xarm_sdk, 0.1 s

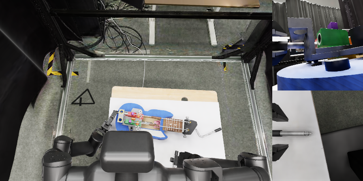R 83 -295 67, 3 -1 -100, 23 97 0, 50. L 372 110 116, 85 -50 17, 23 7 -97, 31. Camera 59 -16 1364, 36 -1 -93, 3 -100 2
right.set_servo_cartesian([83.0, -294.8, 67.5, -179.7, 2.0, 166.6])
right.set_gripper_position(397)
left.set_servo_cartesian([371.6, 110.1, 115.7, -80.2, 9.8, -118.6])
left.set_gripper_position(248)

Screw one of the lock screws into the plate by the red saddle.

right.set_servo_cartesian([82.8, -294.8, 67.4, -179.7, 2.0, 166.6])
right.set_gripper_position(405)
left.set_servo_cartesian([373.7, 112.3, 117.0, -80.3, 10.1, -118.8])
left.set_gripper_position(255)
